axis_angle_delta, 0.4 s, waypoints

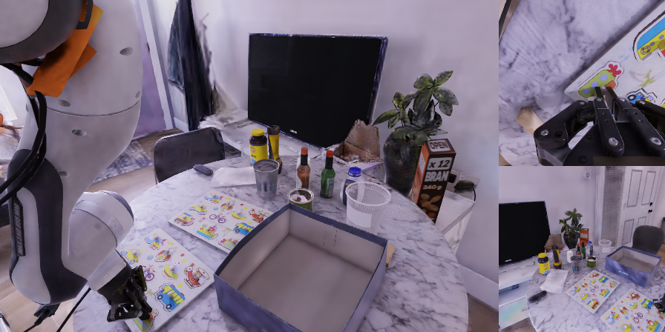R 279 41 23, 19 -22 -96, 78 63 0, 12. Camera 147 -421 599, 66 58 -48, 64 -77 -6

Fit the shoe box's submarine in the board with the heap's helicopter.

position: 0.0 0.0 0.0; rotation: 0.01 0.32 0.95 0.3; gripper: 0.3
